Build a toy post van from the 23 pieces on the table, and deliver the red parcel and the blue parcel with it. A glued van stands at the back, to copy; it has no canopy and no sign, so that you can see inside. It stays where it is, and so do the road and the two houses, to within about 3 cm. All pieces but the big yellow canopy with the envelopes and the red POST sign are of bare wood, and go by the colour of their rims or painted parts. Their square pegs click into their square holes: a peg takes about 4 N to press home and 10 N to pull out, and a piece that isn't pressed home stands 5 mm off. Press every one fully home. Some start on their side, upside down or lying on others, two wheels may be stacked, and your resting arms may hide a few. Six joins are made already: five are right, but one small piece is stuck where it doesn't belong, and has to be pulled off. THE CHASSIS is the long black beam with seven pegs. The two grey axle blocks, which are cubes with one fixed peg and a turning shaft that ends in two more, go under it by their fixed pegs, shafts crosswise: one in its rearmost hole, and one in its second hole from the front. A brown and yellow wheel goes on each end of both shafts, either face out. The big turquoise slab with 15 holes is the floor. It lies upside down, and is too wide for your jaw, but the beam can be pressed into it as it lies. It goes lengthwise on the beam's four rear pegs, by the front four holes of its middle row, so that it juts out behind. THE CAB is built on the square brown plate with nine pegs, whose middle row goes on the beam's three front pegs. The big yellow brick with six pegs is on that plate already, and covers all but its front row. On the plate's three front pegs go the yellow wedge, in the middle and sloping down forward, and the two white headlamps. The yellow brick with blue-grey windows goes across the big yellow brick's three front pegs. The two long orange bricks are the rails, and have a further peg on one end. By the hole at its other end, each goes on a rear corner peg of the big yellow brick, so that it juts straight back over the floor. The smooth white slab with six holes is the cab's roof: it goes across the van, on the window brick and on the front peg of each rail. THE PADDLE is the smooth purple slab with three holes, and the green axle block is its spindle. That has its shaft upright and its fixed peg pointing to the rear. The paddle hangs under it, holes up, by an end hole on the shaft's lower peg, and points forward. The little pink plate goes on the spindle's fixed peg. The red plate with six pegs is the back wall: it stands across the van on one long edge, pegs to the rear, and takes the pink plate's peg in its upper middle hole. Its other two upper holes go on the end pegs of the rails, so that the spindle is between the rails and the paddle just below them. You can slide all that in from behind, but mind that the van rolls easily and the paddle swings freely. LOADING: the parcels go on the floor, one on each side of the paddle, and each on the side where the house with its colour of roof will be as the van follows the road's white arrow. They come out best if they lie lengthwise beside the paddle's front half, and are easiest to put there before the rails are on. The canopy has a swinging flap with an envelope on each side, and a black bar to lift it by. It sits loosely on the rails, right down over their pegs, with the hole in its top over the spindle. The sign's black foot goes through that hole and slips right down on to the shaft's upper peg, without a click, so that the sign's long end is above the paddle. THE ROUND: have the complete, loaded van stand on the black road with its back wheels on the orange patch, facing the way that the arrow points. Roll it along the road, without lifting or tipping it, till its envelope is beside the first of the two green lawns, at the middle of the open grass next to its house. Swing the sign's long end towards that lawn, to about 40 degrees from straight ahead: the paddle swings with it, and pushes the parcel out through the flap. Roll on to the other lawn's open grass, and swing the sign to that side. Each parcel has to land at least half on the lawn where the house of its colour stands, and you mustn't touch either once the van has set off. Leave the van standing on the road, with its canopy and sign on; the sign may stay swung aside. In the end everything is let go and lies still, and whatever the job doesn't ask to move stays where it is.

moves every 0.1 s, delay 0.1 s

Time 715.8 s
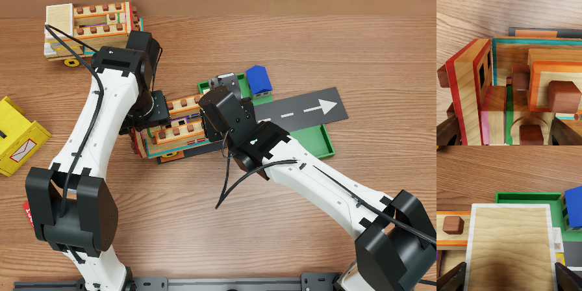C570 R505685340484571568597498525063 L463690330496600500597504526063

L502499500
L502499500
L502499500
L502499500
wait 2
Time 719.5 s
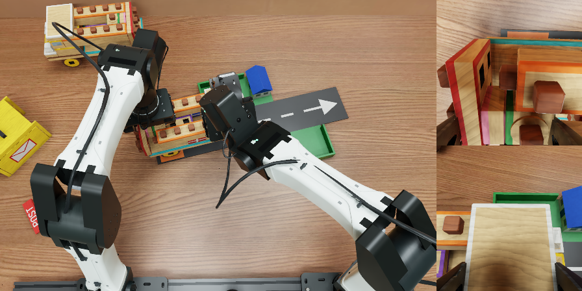C570 R506685340485571569597498524063 L466691331496600500597504525063

L511497501500501498490
L513497499
L513497500
L512497500500501497490
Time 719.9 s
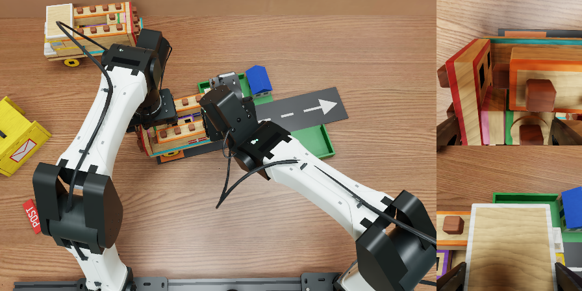C570 R506685340485571569597497524063 L467691331495600501597504524063

R499502499 L510497505500500497490
R499502499 L509497510500500496490
L510497510500500496490
L509497508500500496490
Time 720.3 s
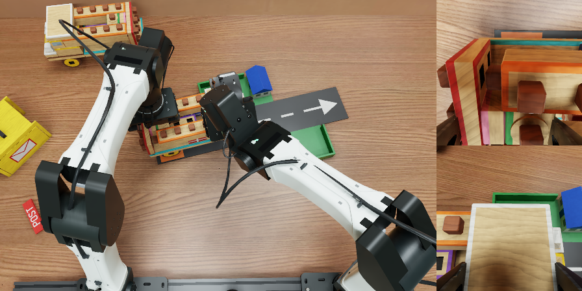C570 R506685340485571569597498524063 L468691332496600500597504524063

L511497501501500496490
L513497495501501496490
L513497494501501496490
L513497495501501496490
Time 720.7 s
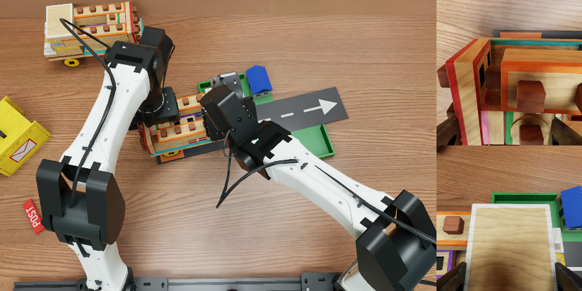C570 R506685340485571569597498524063 L468690332496600501597504523063

L513497496500500496490
L512497499500500495490
L511497502500500495490
L511497505500500495490
L511496506500500495490
L512496505500500495490
